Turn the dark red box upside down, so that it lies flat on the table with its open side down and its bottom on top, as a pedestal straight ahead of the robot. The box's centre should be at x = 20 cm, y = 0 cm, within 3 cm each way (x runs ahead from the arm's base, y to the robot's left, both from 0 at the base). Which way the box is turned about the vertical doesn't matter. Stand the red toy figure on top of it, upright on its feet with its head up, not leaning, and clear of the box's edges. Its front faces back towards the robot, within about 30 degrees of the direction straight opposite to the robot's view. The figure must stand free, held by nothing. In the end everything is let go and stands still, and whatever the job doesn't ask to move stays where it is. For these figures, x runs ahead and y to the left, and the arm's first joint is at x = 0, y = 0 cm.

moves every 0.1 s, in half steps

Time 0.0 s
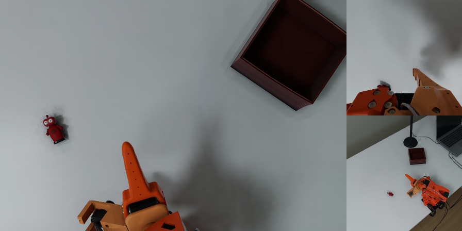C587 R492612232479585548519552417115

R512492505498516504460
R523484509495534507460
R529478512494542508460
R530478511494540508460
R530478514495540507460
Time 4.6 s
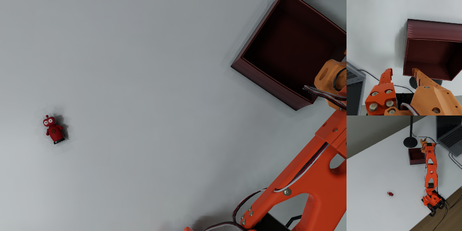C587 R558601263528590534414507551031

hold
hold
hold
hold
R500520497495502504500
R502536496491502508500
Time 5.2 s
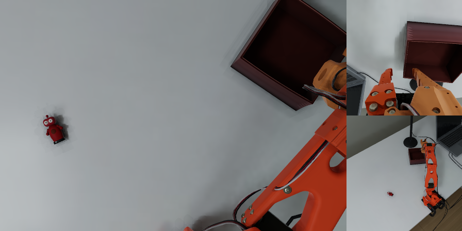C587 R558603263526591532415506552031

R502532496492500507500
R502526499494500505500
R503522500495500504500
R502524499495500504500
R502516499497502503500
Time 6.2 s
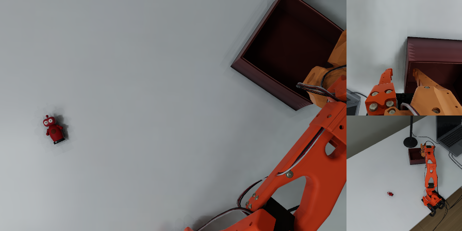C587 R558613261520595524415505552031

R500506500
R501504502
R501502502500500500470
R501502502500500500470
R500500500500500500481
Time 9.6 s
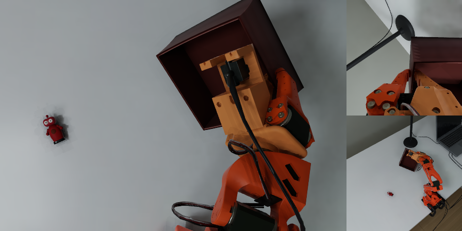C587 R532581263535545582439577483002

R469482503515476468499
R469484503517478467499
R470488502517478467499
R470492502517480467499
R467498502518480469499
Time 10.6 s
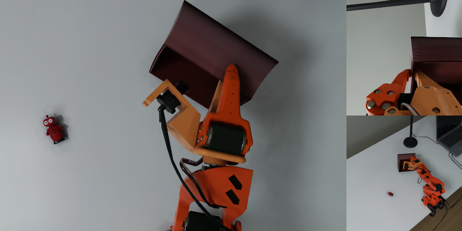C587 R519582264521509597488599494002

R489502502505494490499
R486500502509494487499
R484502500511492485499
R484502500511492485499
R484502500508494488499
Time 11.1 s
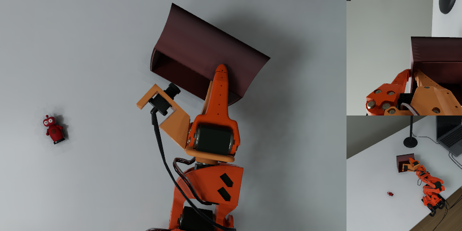C587 R516583264517500599498600500002

R490500501503496492499
R496498501
R497496500
R497494500
R497494500
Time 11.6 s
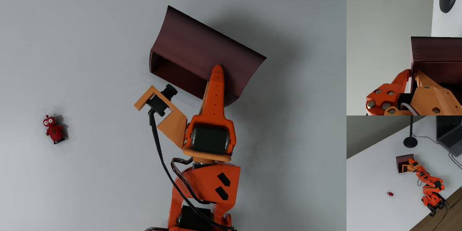C587 R516583265516501599500600499002

R497494500
R497496500
hold
hold
hold
R500514500504500502499
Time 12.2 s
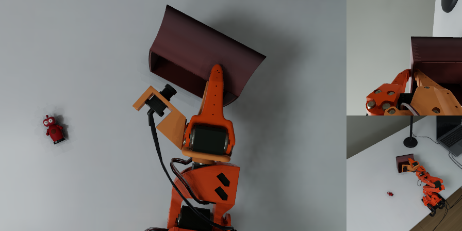C587 R515583265516497599501600503002

R500530500505500503499
R501536502
R500530500
R500516500
R500510500
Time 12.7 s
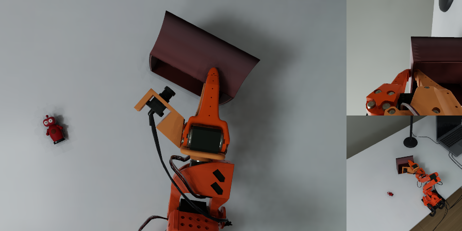C587 R515588265515496599501600504002

R501506502498500501527
R501504502498500501527
R500502500498500501521
R500502500500500503505
R500504500
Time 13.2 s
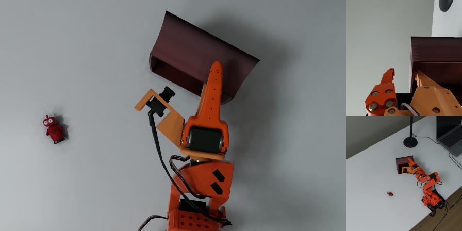C587 R515588265515496599501600504028

hold
hold
R492508497484496503540
R481516493467492505540
R478512496464490504540
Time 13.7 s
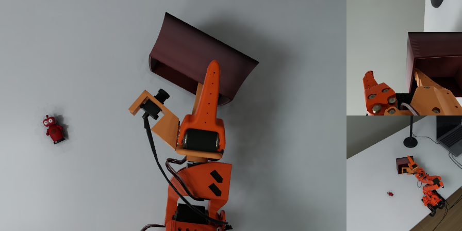C587 R513590264512510599499600490064

R479510500463492506526
R483504504464492507515
R484498506467494507506
R485500505467496507500
R488502505465498509500
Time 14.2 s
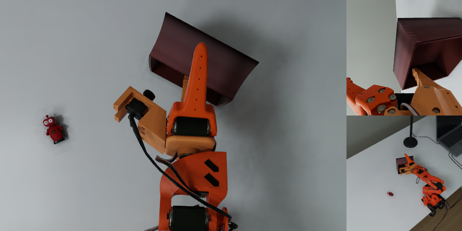C587 R509592265505539592494592461084

R490502506465500509500
R488506505464500510500
R488504505462502511500
R488504505462504511500
R490504504465506512500
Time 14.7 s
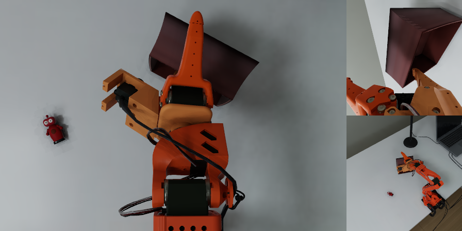C587 R506593266500569572484571432084

R491506502464508510500
R493508501464510510500
R496506501467514510500
R497506500467514510500
R497506500467516507500
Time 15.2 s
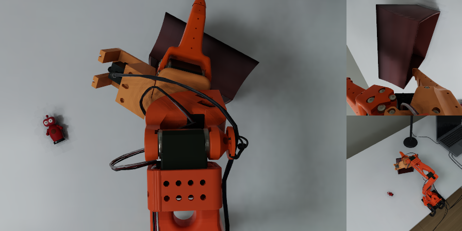C587 R504595267499588548469545416084

R499506498467518507500
R499504498468520506500
R500504500471520506500
R502504499470522505500
R502502499481512503500
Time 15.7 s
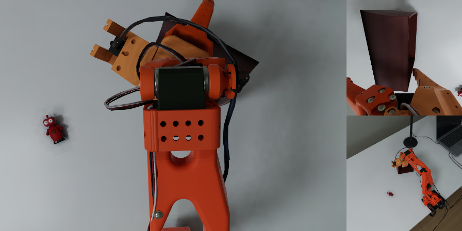C587 R504596267499597523452520414084

hold
hold
hold
hold
hold
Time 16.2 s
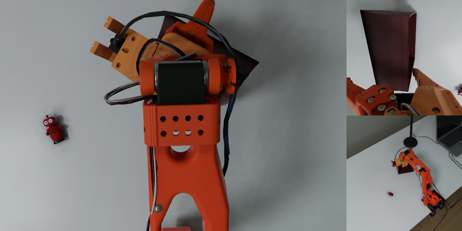C587 R504596267499597522452519415084

hold
hold
R502500499500500500460
R500500500500502500460
R500500500500502500460
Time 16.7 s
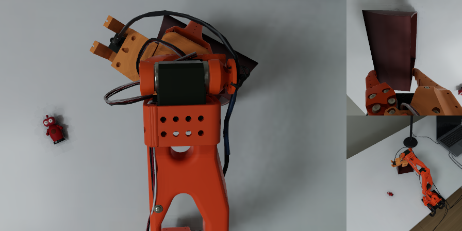C587 R504595267499597524452520415051

R502502499500500500460
R502504499497500500460
R500504497497500500460
R499504498497500500460
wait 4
R498500491507486496490
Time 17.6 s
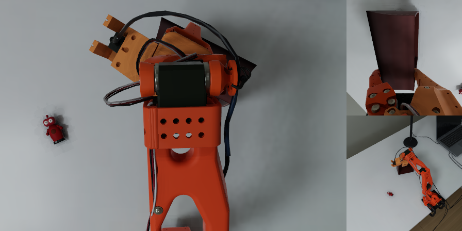C587 R504595267499597525453521415049

R494496484516472494490
R493496480518468493490
R490494482519466491490
R490496485520474493490
R492498488522482495490
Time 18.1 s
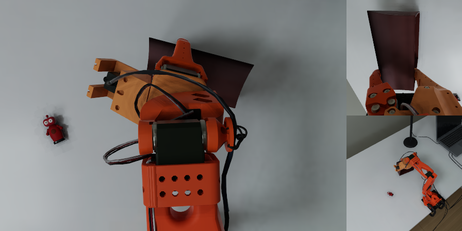C587 R503595263498593537472535410048

R494498490522484495490
R494498490522484495490
R495500491522486495490
R495502491521488497490
R493502492521490497490
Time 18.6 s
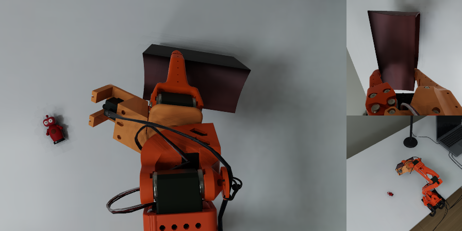C587 R503595260497585553484552416048

R493502492521490497490
R492508488529488496490
R493514485537486494490
R494524481539488496490
R495530478537490497490
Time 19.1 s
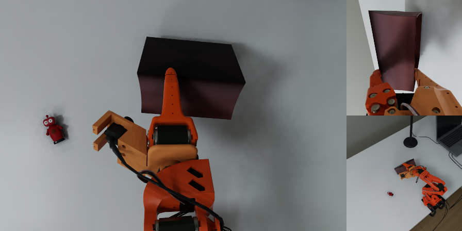C587 R502597257495567574491573433048

R493532474534490497490
R494532471534492497490
R496522480519494497540
R495514491502496499540
R496508495497498500540
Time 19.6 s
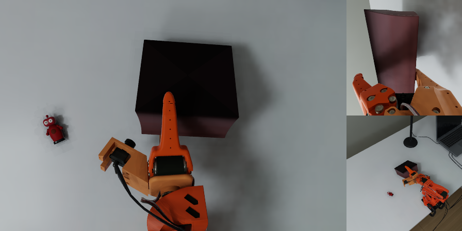C587 R501604252493553585495585447078

R497490503507498499529
R498490504507498499515
R497488505507498499507
R497492503
R498494501
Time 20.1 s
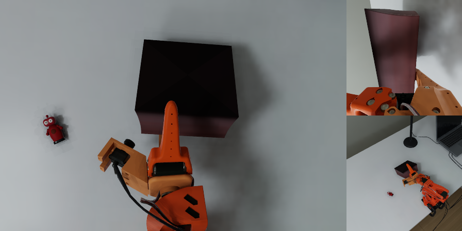C587 R501604252493552585496585447099

R498496501
hold
R500500494494500500500
R499500490492500499500
R500512487485500497500
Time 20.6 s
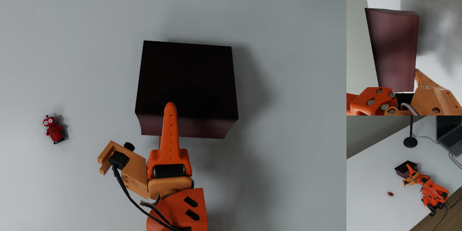C587 R501604251493556583496583444099

R500526484479498497500
R498536483473498497500
R500540482470500496500
R501538483473500497500
R501532486477500498500
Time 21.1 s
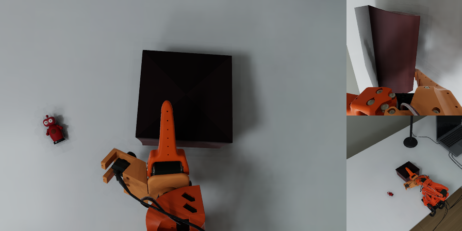C587 R501614246493574567499567426099

R499524490483500499500
R499518493489500499500
R498508486486498499500
R500502476479498497500
R499494472473498497500
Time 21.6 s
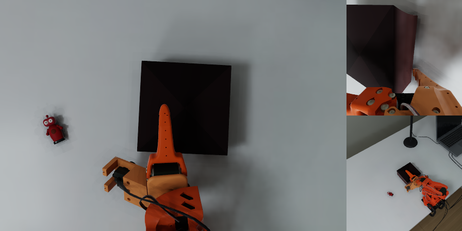C587 R501618242494583555501555417099

R499488472470498496500
R499466477482496497500
R500444487494498500500
R500424503500500500500
R500414513497502500500
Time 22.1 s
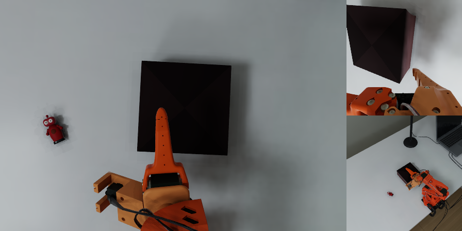C587 R500605238494591542504542409099

R501448510
R501484504
hold
hold
hold
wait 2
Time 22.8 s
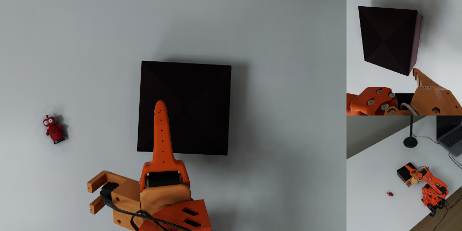C587 R500600239494590542504542410099

hold
hold
R484500503492512509460
R470500508485522516460
R461498510483526517460
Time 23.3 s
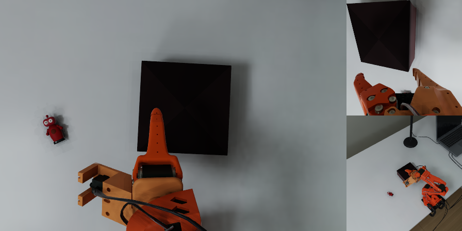C587 R497601239492593534491534406064

R462498511485528516469
R464498510485530513480
R464496510486530512490
R462498511485530510500
R464500510485532507500
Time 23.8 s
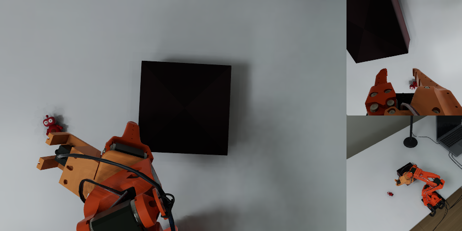C587 R488601242489597523461517409039

R465502509485532507500
R465502509487532506500
R467506507487534503500
R467506507486534502500
R467508507487534500500
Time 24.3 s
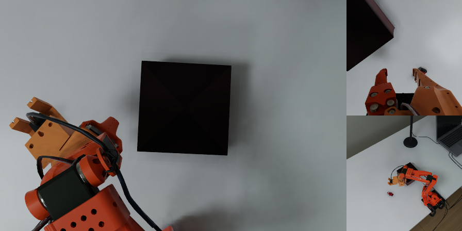C587 R480603244491599513434504425038

R468508509490534501500
R470508508489534499500
R468508506490534498500
R480504504494520500500
R484504503496518498500
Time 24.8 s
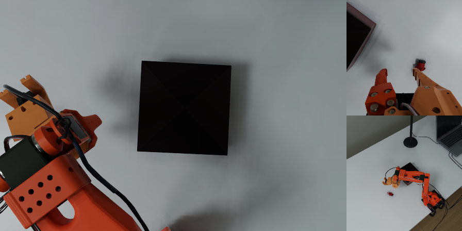C587 R474605246495600506417499444038

R480504504496522498500
R480506504496520498500
R487502503497512500500
R489502502499512498500
R486502502499516498500
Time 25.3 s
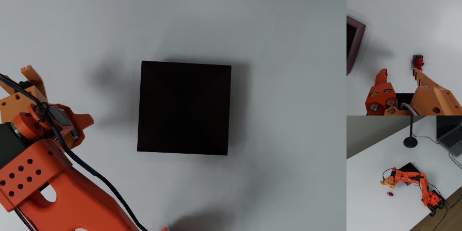C587 R471606247497600503410498456038

R484504500496516498500
R484504503497516497500
R487502503499512498500
R493500501
R496498498
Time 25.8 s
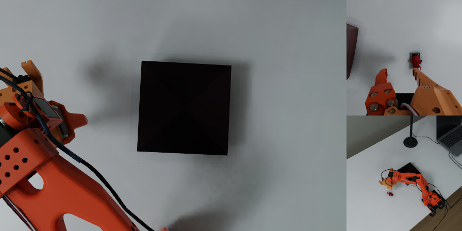C587 R468607247499600500406499467038

R496498498
hold
hold
hold
hold
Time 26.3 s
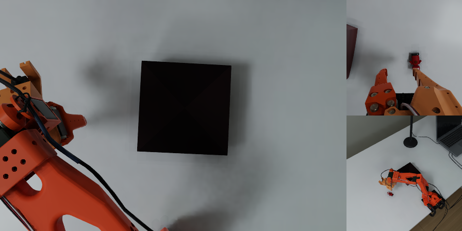C587 R468607247499600500406499467038

R478520496499490498500
R455540491497482497500
R458538491497482497500
R477536501496492495500
R490542504492498491500
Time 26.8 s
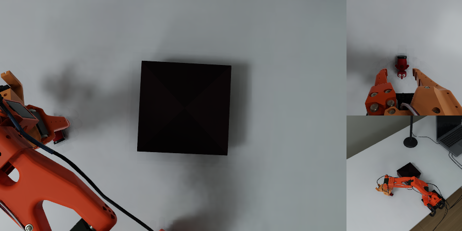C587 R461616246503600496409501458038

R497536500495498494500
R499522498
R500512500
R500506500
R498502501500500500495
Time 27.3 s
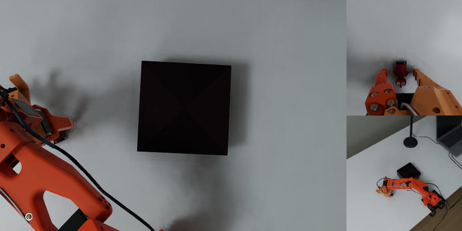C587 R461620245505600494410502457038

R498502501500500500495
R498502501501498502489
R500500500500498500489
R500500500500500500489
R498500501501500502489
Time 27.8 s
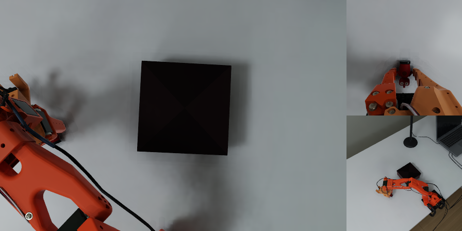C587 R461620245505600494410502457025

R500500500500500500489
R500500500500500500495
R500500500500500500495
R503476497505500506495
R505452496510500512505
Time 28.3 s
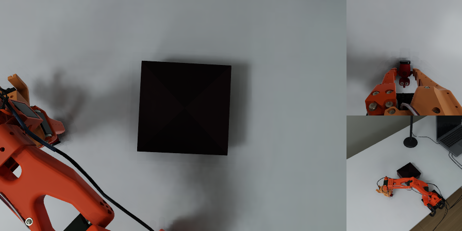C587 R461617245502600496409501458024

R505442496513500515500
R508444493512500514500
R505468496507500508500
R502492499
hold
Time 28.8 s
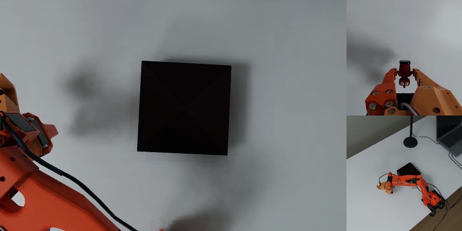C587 R462608245494600504410497458024

hold
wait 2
R516492510511504509500
R533482519523510520500
R541474523528512523500
R546478526527514519500
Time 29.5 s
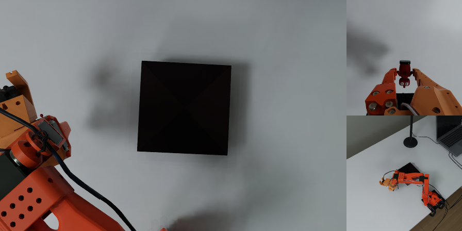C587 R466605247484597517409492460024

R543478526528514518500
R543478526530514516500
R545480525530514516500
R545480525532516515500
R545482522532516512500
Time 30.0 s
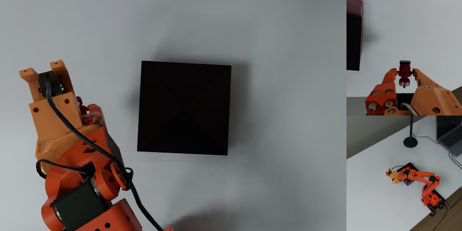C587 R477599253472584547406487468024

R545486519532516509500
R547490518533516508500
R547492515534516505500
R547496512534516505500
R549500511532518504500
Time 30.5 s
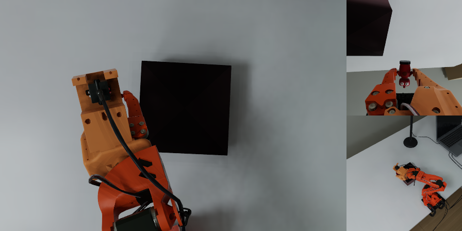C587 R488596257475563573403488477024

R551504507533518501500
R549504505534518500500
R549506505533518498500
R549506505531520497500
R548506504530520495500
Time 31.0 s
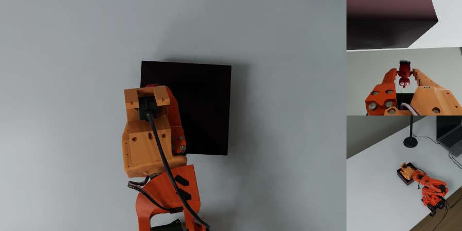C587 R499597259488538592401494489024

R548504504532520494500
R533504501517514496500
R526514499510510496500
R527514501515512495500
R526518499512512495500
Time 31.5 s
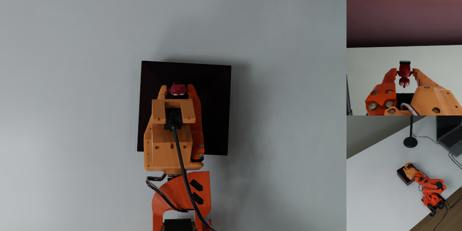C587 R506598260498520598400498499024

R517512498505508496500
R510514496
R509514498
R507518499
R507516499502502499500
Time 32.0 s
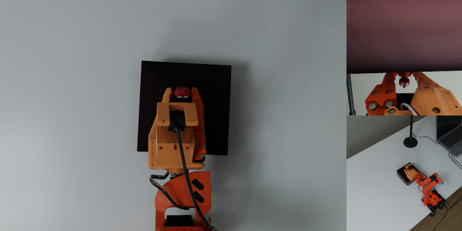C587 R507602259500520598400498500024

R507516499
R507510502
R505502503
R506500500
R506500500
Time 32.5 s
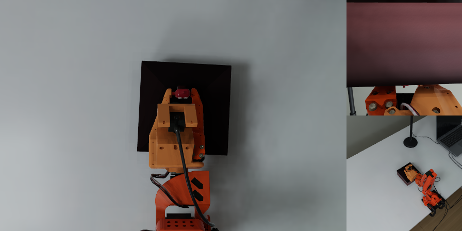C587 R507603259500519598400499501024

R506500500
R506500500
R506500500
hold
hold
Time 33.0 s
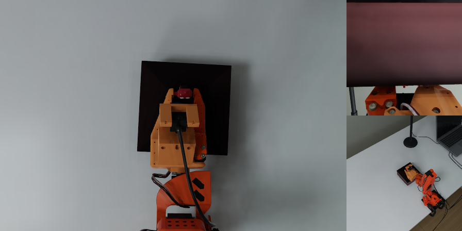C587 R508603259501519598400499502024

hold
R500500500500500500514
R500498500500500500512
R500500500500500500509
hold
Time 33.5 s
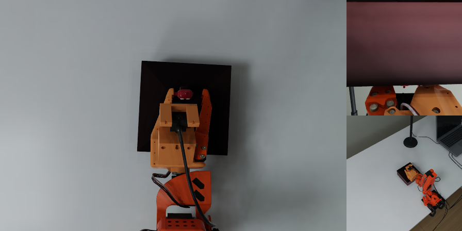C587 R508603260502519598400499502035

hold
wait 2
R499486496493500501500
R498478489486498499500
R494470484482498500500
R494472481483498502500
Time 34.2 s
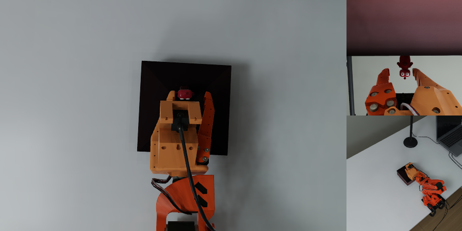C587 R508600258502529596400499502035

R502458475477502501500
R511444470469506501500
R527440467470516502500
R542446466473524502500
R543460473477526504500
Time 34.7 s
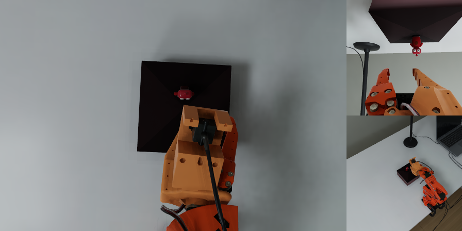C587 R514589251512553584401500515035

R543470476477528504500
R525482486487516503500
R506492498
hold
hold
